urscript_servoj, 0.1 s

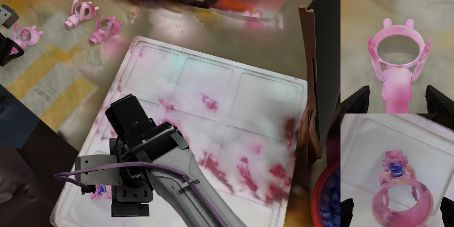R joints 58 134 116 -57 -19 -61, 226 135 89, -16 38 -91, 86 51 6, 89. L joints 38 129 84 -21 27 44, 434 576 18, 56 -13 -82, -20 -98 1, 57. Camera 73 -49 814, 41 20 -89, 44 -90 0
servoj([1.0108, 2.3456, 2.0214, -0.9945, -0.3371, -1.0731]) # right
rq_move(1) # right
servoj([0.6644, 2.2514, 1.4714, -0.3747, 0.4643, 0.7634]) # left
rq_move(92) # left

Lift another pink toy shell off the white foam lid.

servoj([1.0274, 2.3416, 1.9495, -0.8724, -0.3549, -1.0485]) # right
rq_move(16) # right
servoj([0.6625, 2.0852, 1.4077, -0.4115, 0.5018, 0.8152]) # left
rq_move(11) # left
